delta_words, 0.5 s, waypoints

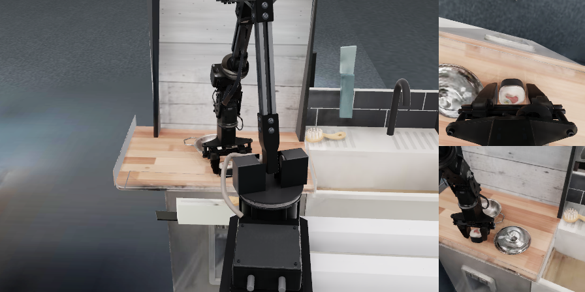R 16 550 946, 0 100 2, -98 0 -20, 39. Camera 571, 0 47 88, 100 0 0

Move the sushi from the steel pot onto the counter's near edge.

R right 1 up 40 near 3 tipaway 0 open 3
